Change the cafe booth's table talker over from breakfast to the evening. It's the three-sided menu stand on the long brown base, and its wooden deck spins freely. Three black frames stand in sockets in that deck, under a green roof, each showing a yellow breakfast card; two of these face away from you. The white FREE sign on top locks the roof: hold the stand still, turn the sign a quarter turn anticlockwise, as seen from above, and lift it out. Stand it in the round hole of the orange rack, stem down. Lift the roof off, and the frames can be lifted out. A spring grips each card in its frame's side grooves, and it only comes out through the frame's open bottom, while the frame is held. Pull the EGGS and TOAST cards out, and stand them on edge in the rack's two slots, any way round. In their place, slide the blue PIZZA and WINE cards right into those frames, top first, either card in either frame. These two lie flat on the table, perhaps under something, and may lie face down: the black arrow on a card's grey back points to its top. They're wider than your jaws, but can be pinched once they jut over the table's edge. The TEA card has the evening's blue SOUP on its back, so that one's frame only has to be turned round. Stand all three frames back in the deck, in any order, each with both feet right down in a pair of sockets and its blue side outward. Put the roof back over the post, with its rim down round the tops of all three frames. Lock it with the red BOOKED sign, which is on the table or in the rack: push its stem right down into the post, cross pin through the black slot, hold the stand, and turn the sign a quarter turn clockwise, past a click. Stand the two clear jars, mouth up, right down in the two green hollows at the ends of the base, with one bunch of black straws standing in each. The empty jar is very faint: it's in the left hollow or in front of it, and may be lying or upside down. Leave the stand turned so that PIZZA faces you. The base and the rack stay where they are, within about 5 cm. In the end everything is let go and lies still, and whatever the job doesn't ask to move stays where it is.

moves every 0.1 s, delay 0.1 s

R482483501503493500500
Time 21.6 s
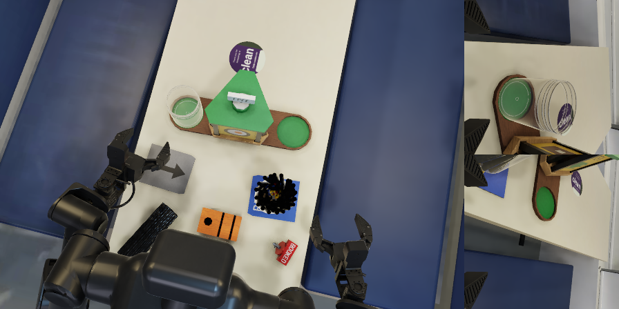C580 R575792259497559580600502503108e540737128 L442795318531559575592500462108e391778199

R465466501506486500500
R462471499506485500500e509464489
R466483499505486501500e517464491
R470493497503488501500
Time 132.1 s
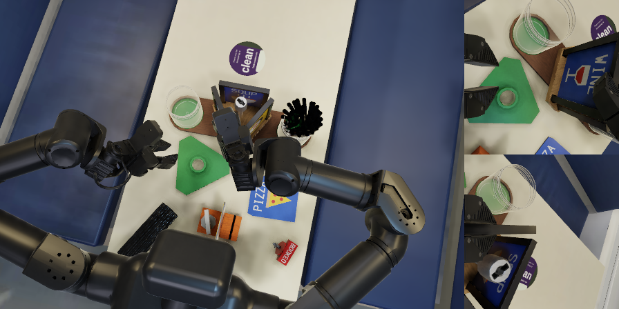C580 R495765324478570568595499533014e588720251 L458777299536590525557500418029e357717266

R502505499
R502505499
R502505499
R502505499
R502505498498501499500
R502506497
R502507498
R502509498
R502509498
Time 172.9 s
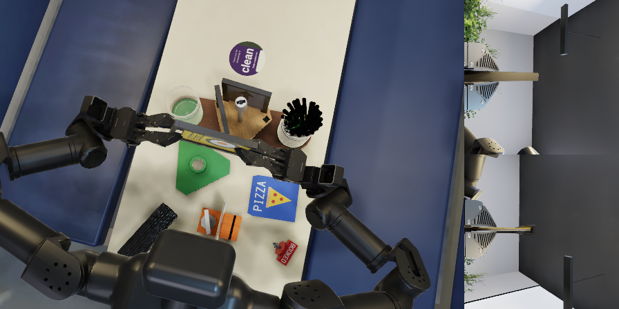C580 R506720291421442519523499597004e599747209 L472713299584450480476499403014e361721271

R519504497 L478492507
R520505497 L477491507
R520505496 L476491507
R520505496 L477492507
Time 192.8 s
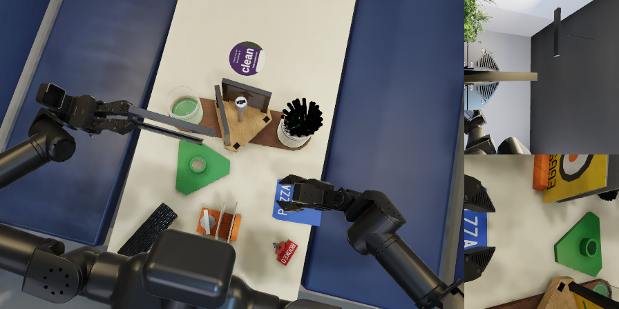C580 R534805272444582511517498599050e609715193 L451707305584450480477500403014e352720257

R487519496
R491523499
R494521497
R498515497
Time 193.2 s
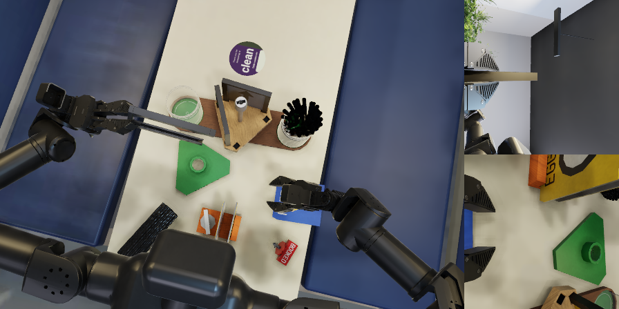C580 R530811271444582510516499599050e609717197 L451707305584450480477500403014e352720257

R509509497
R517505496
R524503495
R524503495
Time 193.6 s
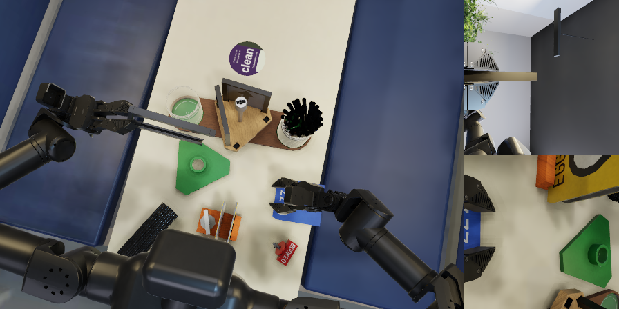C580 R534813270443582510516499599050e609717197 L451707305584450480477500403014e352720257

R515503497
R506503498
R499496498
R498490498
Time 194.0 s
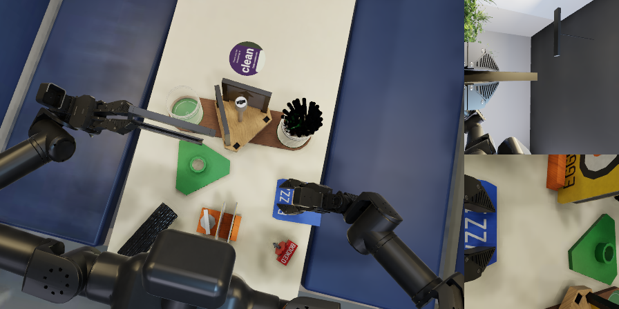C580 R539813269444582510516500599050e609716193 L451707305584450480477500403014e352720257

R497485501
R497484502
R510474503499504502500
R523465504498507504500
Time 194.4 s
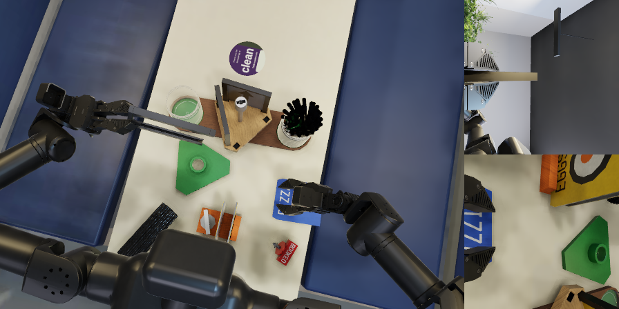C580 R538807269443581509517501599050e609715191 L451707305584450480477500403014e352720257

R529475511497512506481
R526488515495515509481
R525495514493515510485
R525497513492515510494
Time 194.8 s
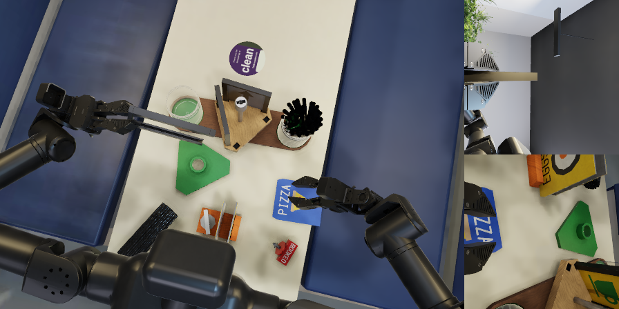C580 R548797273435574515535512593033e608712185 L451707305584450480477500403014e352720257

R525498510492515510500
R526499508492515510500e500495500
R526500506492515511500e500495500
R527503502492515511500
